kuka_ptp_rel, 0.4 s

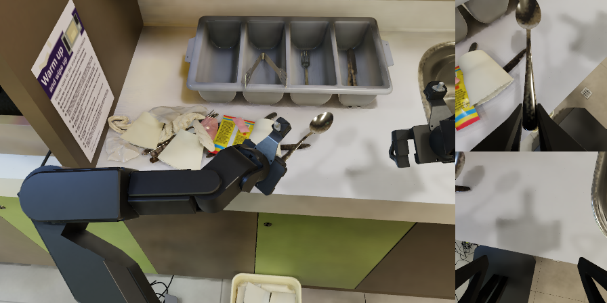R joints -136 48 102 -107 -112 -48 84, 419 -228 1043, 41 8 -91, 18 -98 -1, 99. L joints 118 -36 -89 121 114 45 -50, 411 41 982, 53 -46 -71, -66 -76 -1, 17. Camera -15 80 1650, 56 8 -83, 9 -100 -4

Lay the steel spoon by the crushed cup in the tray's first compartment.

R: GRIP(99.9)
L: PTP_REL {A1 6.54, A2 0.41, A3 1.15, A4 -11.08, A5 -3.58, A6 2.39, A7 -9.99}
L: GRIP(0.0)
